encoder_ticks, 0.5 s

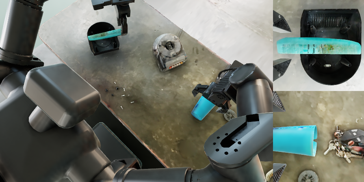R joints 42 -146 -27 -85 -159 55 -24, 486 -277 64, 9 0 -100, 10 -100 1, 103. L joints 49 167 28 -65 -61 -73 27, 492 264 83, -7 4 -100, 49 87 0, 59. Camera 94 -235 845, 26 26 -93, 70 -71 0
2528,383,1737,1084,239,2669,1779,103,2607,3947,2367,1308,1350,1221,2350,59

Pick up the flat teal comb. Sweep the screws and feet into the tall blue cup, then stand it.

2535,391,1738,1083,244,2659,1784,103,2608,3946,2367,1306,1353,1222,2344,58
